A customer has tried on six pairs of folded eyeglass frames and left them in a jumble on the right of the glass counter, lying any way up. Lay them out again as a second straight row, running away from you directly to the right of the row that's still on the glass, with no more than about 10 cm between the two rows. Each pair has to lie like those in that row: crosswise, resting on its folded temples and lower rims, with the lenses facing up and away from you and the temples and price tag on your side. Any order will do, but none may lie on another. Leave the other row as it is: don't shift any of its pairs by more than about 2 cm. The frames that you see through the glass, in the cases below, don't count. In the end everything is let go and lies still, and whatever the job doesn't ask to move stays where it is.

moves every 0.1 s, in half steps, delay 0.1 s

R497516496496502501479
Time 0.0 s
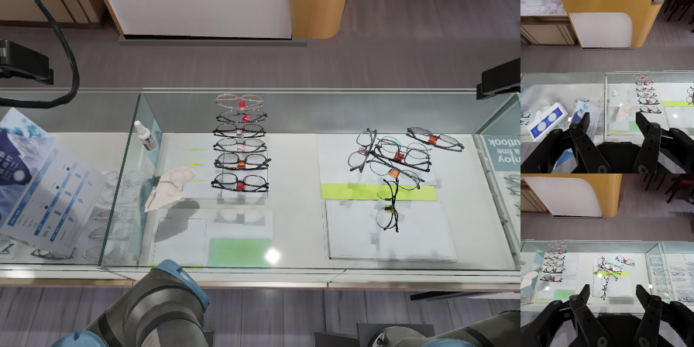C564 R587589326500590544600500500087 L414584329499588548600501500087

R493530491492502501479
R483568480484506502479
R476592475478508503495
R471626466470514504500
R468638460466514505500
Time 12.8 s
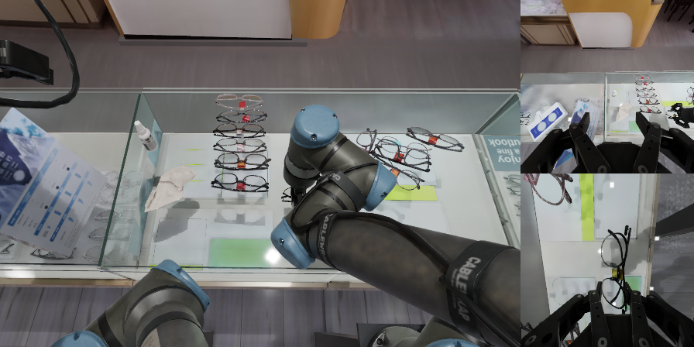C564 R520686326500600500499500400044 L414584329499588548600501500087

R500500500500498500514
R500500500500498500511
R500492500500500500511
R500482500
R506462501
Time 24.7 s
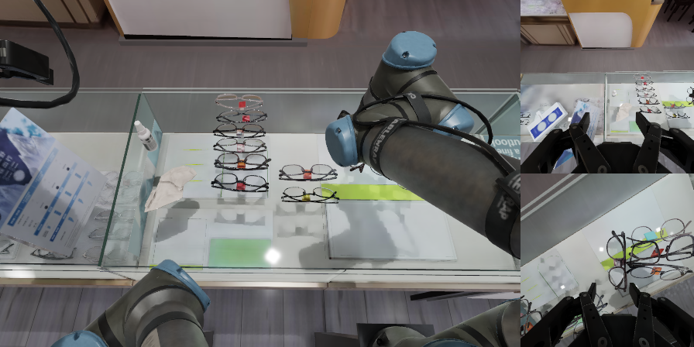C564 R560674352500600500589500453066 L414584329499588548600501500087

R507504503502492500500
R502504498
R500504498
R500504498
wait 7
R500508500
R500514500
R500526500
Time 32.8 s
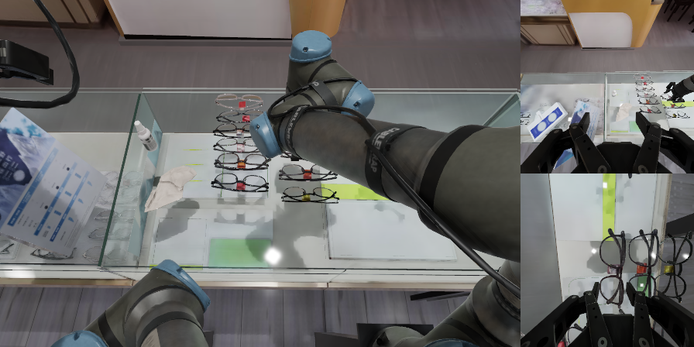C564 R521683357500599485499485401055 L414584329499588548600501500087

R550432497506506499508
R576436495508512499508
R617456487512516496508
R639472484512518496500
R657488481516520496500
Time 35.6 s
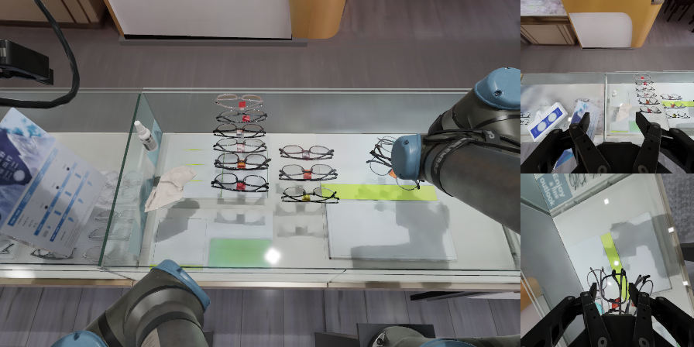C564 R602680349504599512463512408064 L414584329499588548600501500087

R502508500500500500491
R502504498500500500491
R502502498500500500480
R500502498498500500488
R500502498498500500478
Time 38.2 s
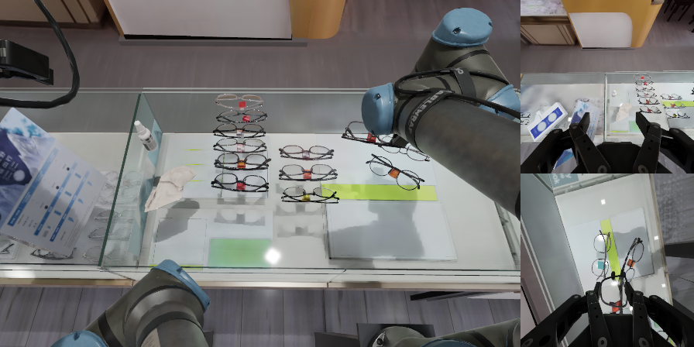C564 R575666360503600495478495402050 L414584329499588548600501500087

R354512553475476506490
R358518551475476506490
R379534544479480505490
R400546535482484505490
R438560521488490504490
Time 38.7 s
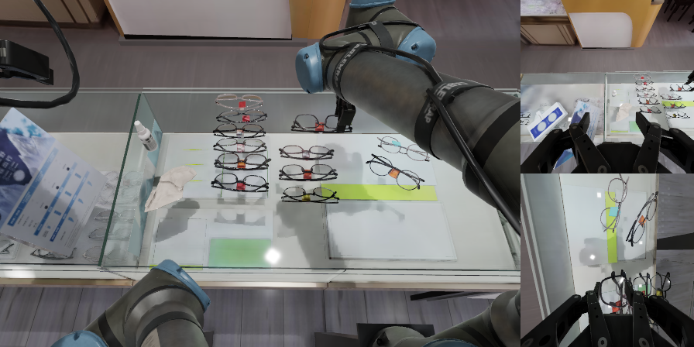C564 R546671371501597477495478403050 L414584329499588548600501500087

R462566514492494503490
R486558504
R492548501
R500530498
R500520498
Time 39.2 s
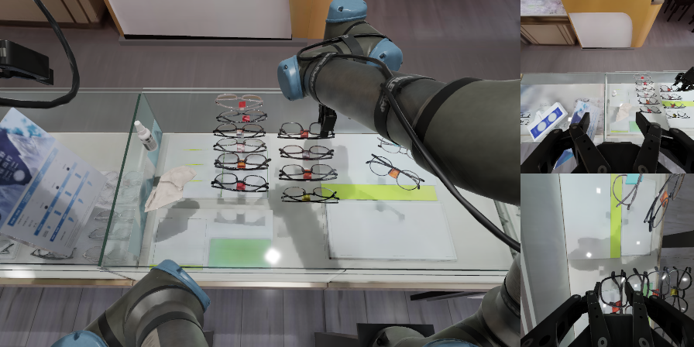C564 R541683372501597474498474403050 L414584329499588548600501500087

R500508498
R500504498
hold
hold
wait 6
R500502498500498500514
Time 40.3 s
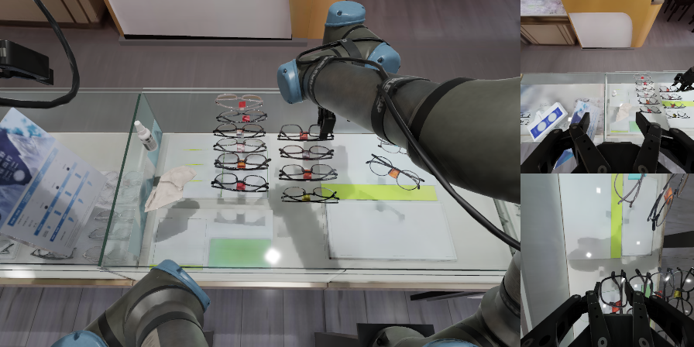C564 R541684372501597474498474403050 L414584329499588548600501500087

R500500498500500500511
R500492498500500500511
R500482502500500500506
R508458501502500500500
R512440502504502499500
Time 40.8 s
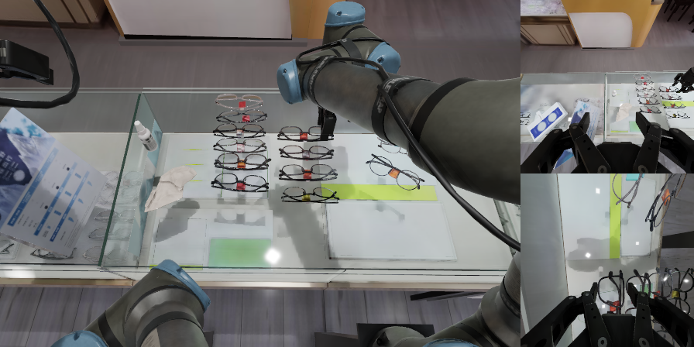C564 R541683372501596474498474404061 L414584329499588548600501500087

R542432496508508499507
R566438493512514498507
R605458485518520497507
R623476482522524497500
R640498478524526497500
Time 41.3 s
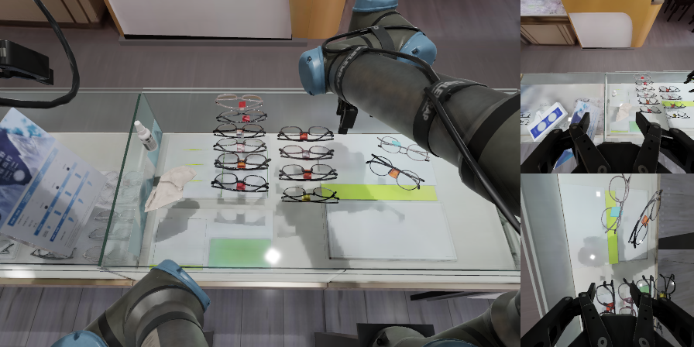C564 R554672369500598481490481402068 L414584329499588548600501500087

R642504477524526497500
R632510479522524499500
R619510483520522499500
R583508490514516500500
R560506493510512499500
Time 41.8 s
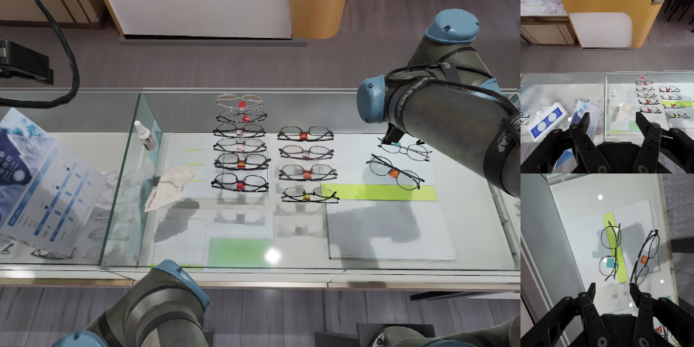C564 R585674364500600498470498405068 L414584329499588548600501500087

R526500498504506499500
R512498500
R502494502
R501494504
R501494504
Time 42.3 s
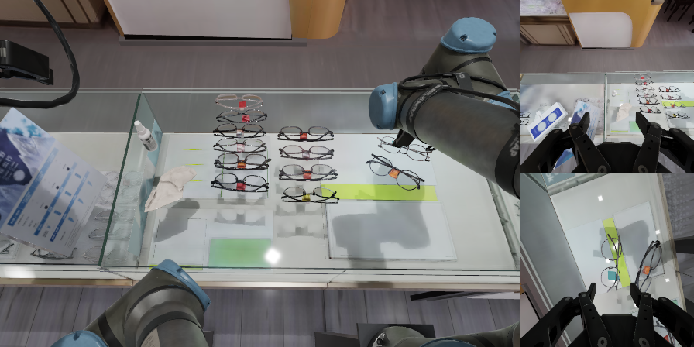C564 R588675363500600499468499405068 L414584329499588548600501500087

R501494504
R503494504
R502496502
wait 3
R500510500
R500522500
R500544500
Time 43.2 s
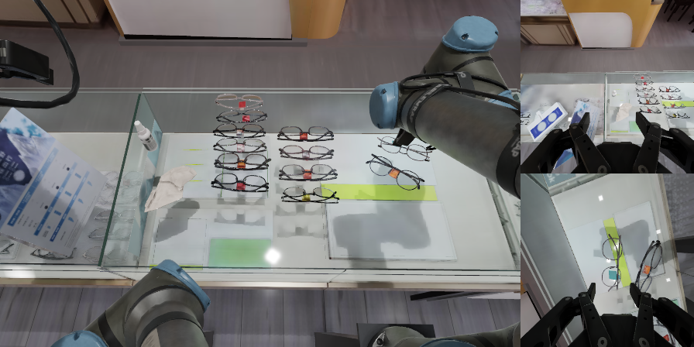C564 R588675364500600500468500405068 L414584329499588548600501500087

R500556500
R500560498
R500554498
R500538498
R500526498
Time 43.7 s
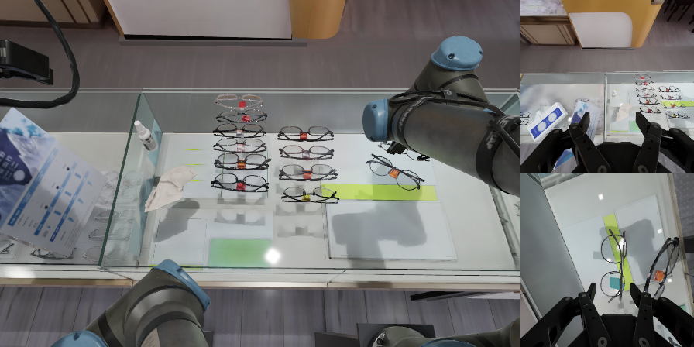C564 R588686364500600500468500405068 L414584329499588548600501500087

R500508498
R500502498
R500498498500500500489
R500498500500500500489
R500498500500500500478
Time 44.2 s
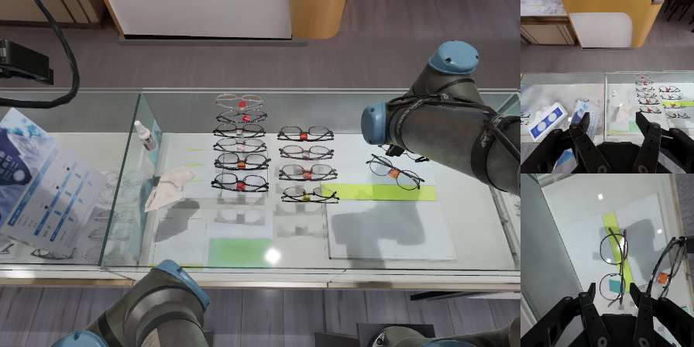C564 R588687364500600500468500405058 L414584329499588548600501500087

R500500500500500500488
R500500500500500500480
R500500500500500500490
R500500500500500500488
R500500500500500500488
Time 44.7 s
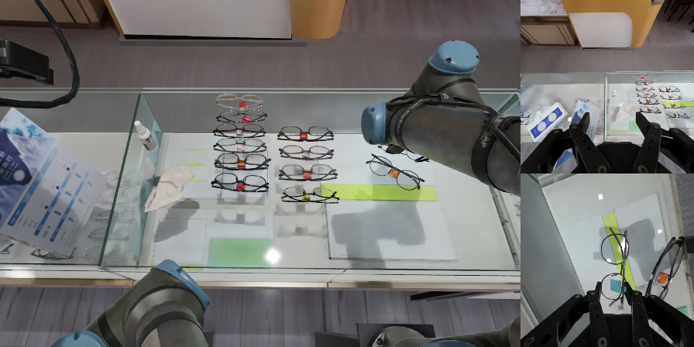C564 R588687364500600500468500405047 L414584329499588548600501500087

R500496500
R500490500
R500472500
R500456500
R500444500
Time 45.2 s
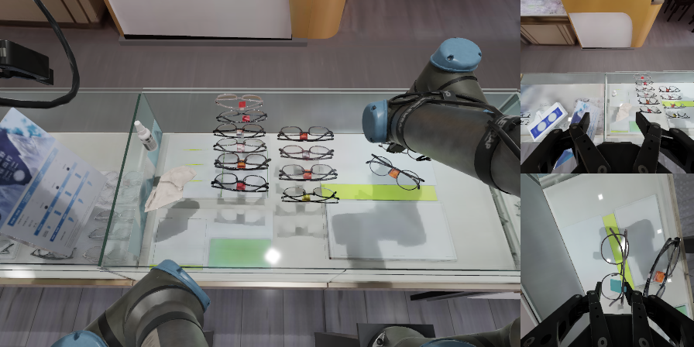C564 R588684364500600500468500405047 L414584329499588548600501500087

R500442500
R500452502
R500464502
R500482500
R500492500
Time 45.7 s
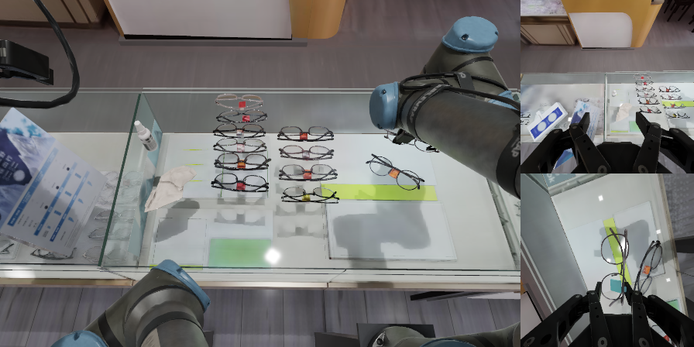C564 R588674364500600500468500405047 L414584329499588548600501500087

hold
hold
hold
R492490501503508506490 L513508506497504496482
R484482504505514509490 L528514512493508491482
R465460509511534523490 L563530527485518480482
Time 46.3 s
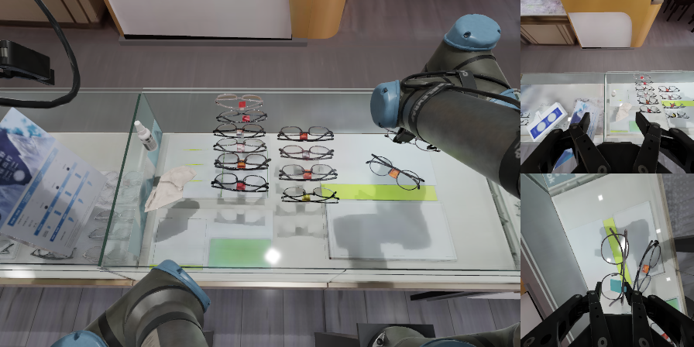C564 R587672364497600501464500407047 L416586330502588547600499498071

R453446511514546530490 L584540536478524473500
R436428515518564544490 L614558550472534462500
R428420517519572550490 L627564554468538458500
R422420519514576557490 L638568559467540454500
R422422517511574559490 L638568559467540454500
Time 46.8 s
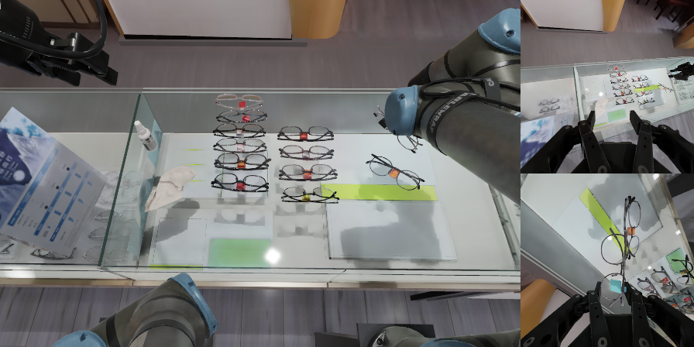C564 R575658367474595519430495429047 L437596339532591526594473479069

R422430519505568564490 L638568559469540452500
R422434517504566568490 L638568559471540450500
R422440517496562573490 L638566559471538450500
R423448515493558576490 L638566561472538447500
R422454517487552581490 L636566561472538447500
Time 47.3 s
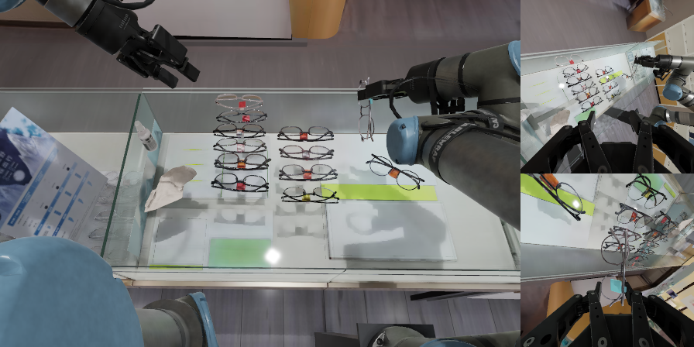C564 R558643372446572544416454472047 L468611352567574490567434465069

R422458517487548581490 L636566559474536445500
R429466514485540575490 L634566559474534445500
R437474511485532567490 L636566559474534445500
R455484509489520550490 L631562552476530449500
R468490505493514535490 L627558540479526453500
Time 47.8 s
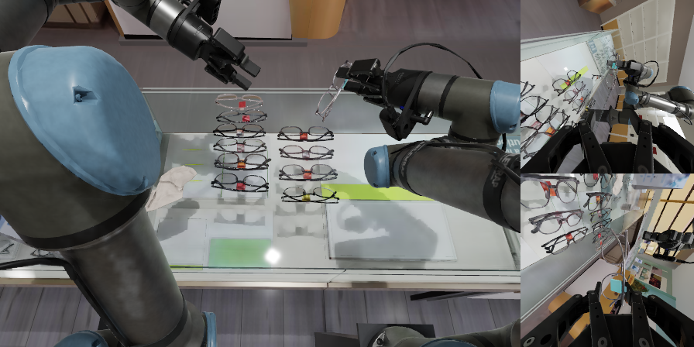C564 R541633376430538560455411503047 L501627367583531454518406470069

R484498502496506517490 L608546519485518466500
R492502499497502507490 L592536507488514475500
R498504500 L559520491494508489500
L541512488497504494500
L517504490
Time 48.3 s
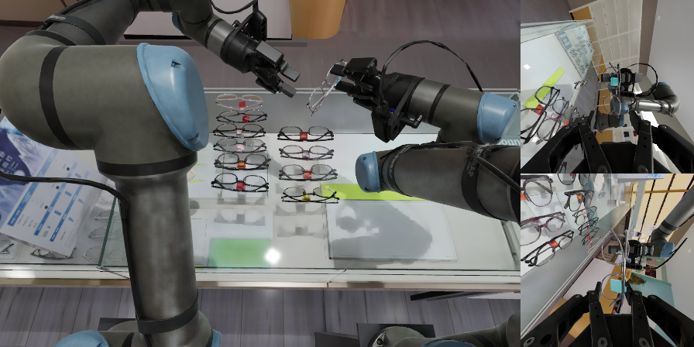C564 R539633376429534561461408506047 L520634368582512444499403477069

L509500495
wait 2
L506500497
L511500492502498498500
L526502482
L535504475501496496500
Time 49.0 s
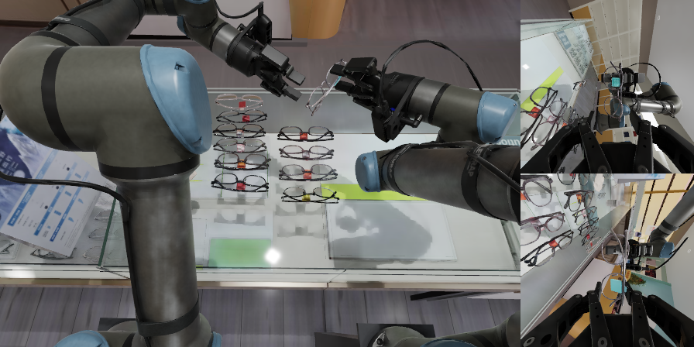C564 R539633376428534561461408506047 L522635366583511445498403477069

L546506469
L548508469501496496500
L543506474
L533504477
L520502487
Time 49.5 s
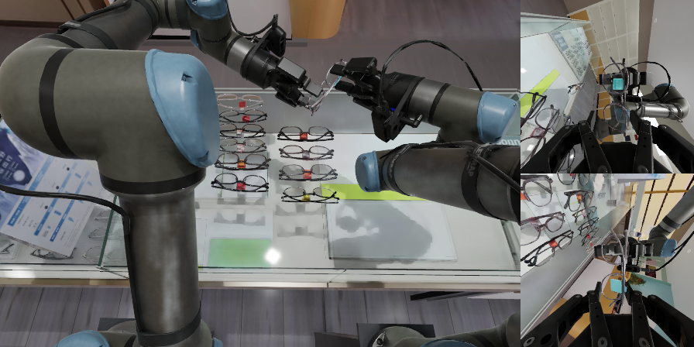C564 R539633376428534561461408506047 L532636360584510447496403476069

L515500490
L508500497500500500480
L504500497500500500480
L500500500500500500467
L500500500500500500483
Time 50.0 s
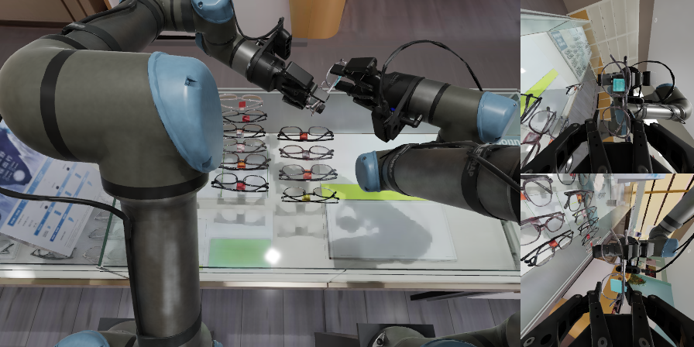C564 R539633376429534561461408506047 L534636359584510447496403476051

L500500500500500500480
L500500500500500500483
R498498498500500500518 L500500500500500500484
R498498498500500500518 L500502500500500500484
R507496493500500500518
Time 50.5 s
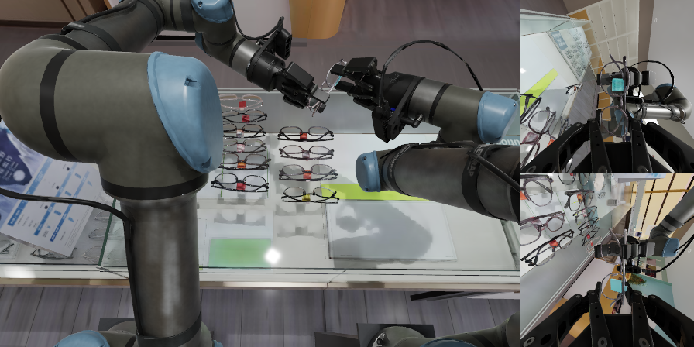C564 R540633376429534561461408506051 L534636359584510447496403476045

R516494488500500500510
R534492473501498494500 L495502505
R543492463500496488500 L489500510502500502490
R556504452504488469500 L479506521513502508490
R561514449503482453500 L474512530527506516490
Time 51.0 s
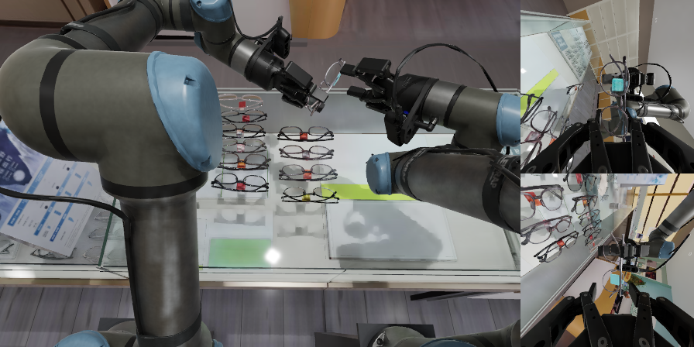C564 R545631371429537560457410504065 L532636360584511447497403475045

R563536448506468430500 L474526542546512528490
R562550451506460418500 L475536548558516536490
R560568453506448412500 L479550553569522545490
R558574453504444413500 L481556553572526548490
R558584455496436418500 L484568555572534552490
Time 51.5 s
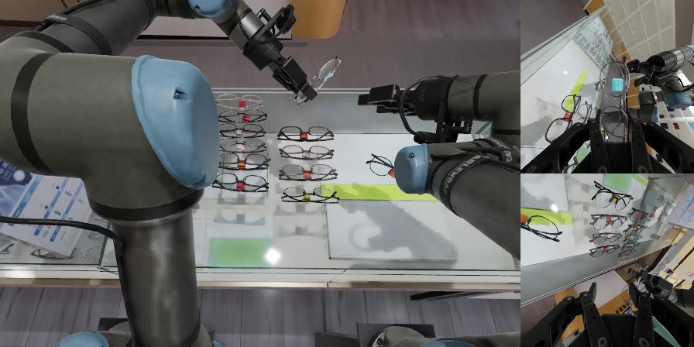C564 R560642359448575541415452478065 L527646371566557452515427434045

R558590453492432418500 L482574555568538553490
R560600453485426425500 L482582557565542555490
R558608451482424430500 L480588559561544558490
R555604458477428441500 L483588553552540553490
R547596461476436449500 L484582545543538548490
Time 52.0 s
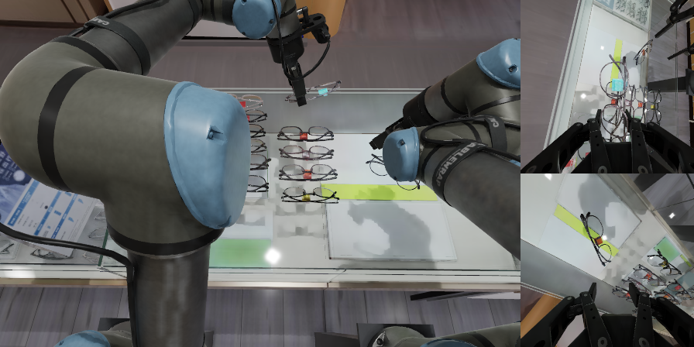C564 R571661350480597515423493437065 L523662383525593475512471405045

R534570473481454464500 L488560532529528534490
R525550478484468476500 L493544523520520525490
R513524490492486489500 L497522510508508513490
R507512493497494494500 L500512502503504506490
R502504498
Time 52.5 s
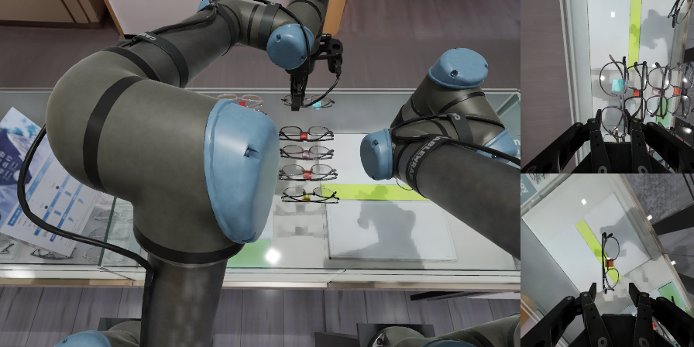C564 R577674345499600500444500417065 L521672389500600491499491400045

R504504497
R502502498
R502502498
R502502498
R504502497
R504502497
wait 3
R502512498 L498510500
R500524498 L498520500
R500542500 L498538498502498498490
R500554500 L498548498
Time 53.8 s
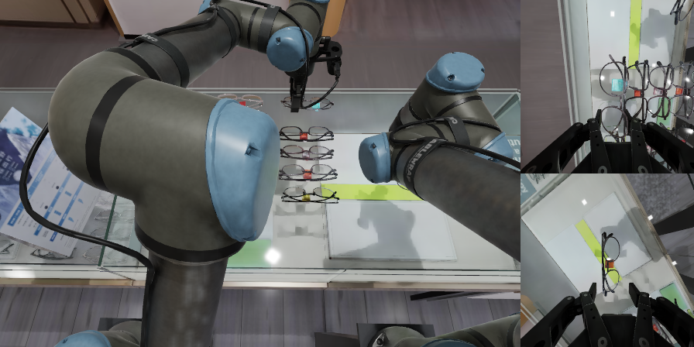C564 R577676345500600501444500417065 L521675389500600491499491400045

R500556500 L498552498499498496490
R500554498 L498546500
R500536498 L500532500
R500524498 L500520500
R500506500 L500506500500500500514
